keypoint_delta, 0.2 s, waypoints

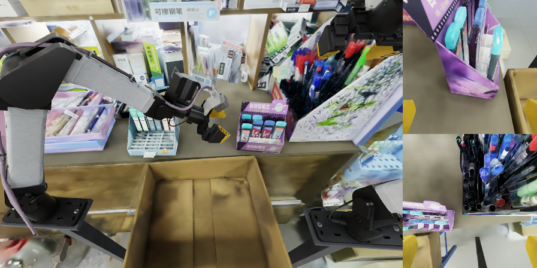R 332 171 415, 3 86 51, 100 0 -7, 94. L 67 408 436, 88 46 3, 4 -1 -100, 94. Camera 499, -2 72 69, 100 2 0

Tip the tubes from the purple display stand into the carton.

L523526508497491486510493486
